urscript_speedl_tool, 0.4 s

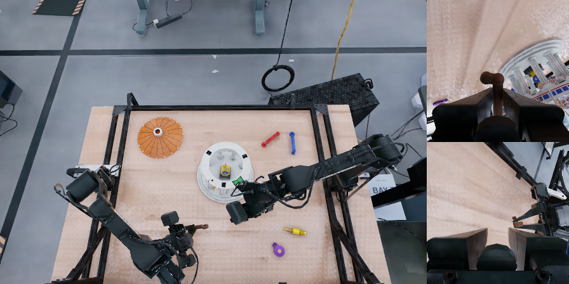R 54 853 109, -58 74 -33, -68 -67 -31, 28. L -98 936 87, 56 65 51, -36 -36 86, 12. Camera 1040, -2 91 41, 100 2 0

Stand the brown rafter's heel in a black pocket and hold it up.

speedl(in_tool([0.005, 0.014, 0.055, -0.01, 0.03, 0.10]), a=5) # right
rq_move(173) # right
speedl(in_tool([-0.031, -0.009, 0.013, -0.08, -0.13, 0.16]), a=5) # left
rq_move(255) # left
